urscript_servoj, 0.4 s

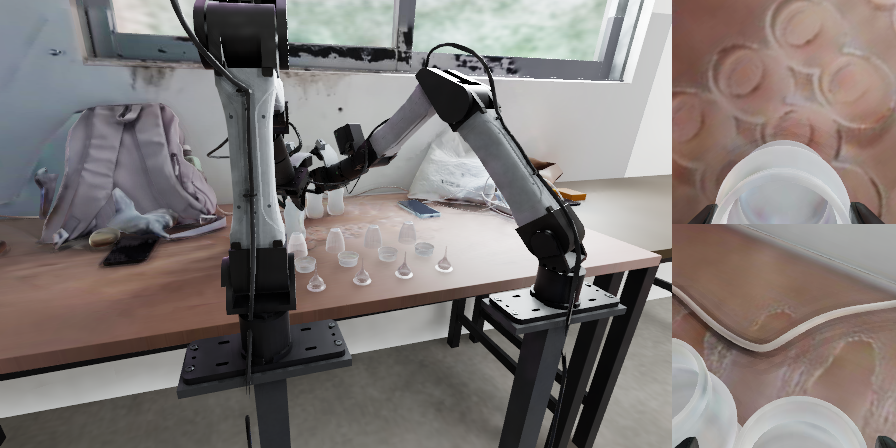R joints 25 132 91 14 -8 -4, 568 58 95, 74 50 -45, 56 -83 0, 57. L joints -7 96 64 -31 13 24, 389 143 98, 42 -28 -86, -57 -82 0, 42. Camera -369 230 324, 91 -23 -34, -24 -97 0
servoj([0.4286, 2.3119, 1.5959, 0.2430, -0.1455, -0.0712]) # right
rq_move(106) # right
servoj([-0.1257, 1.6793, 1.1176, -0.5329, 0.2310, 0.4272]) # left
rq_move(147) # left

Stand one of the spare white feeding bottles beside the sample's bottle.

servoj([0.4281, 2.3093, 1.5896, 0.2446, -0.1459, -0.0717]) # right
rq_move(179) # right
servoj([-0.1262, 1.6793, 1.1168, -0.5321, 0.2310, 0.4272]) # left
rq_move(91) # left
